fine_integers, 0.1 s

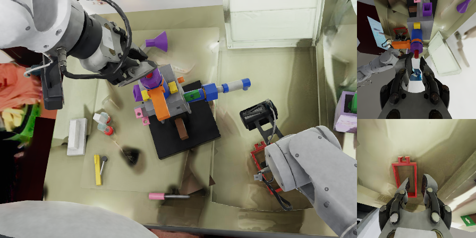R 310 -209 -5, 22 14 -96, 47 -88 -2, 30. L 367 7 331, 11 -34 -93, 94 35 -1, 14. Camera 105 -205 847, 31 25 -92, 11 -97 -23
30993,-20915,-536,-29416,-7290,-3827,2968,36730,706,33135,16161,23261,-3089,1443

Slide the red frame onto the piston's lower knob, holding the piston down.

31015,-20887,-636,-29386,-7274,-3804,2980,36750,700,33144,16158,23257,-3092,1446
